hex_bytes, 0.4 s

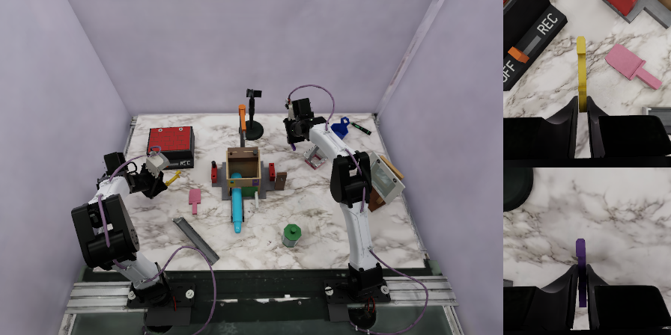R 178 892 745, -18 77 61, 96 1 28, 10. L -303 876 508, 54 62 57, 72 0 -69, 9. Camera 954, 1 83 56, 100 -2 0

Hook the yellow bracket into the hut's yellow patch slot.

7F77426537AE7F9868FFF911A258146B88AB88BFFF
